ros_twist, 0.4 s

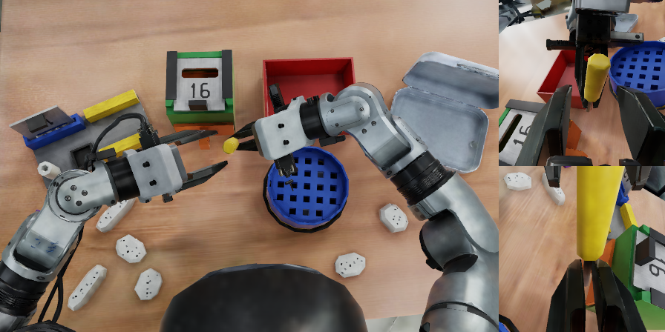R 296 25 122, -6 87 -49, 90 26 35, 5. L 268 54 174, 35 -89 -30, -91 -25 -32, 35. Camera 113 16 689, 25 -1 -97, -4 -100 0

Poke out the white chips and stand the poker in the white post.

right_twist: {linear: {x: 0.000, y: 0.000, z: 0.000}, angular: {x: 0.00, y: 0.00, z: 0.00}}
right_gripper: {position: 0.000}
left_twist: {linear: {x: 0.008, y: -0.013, z: -0.007}, angular: {x: -0.02, y: 0.00, z: -0.01}}
left_gripper: {position: 0.034}
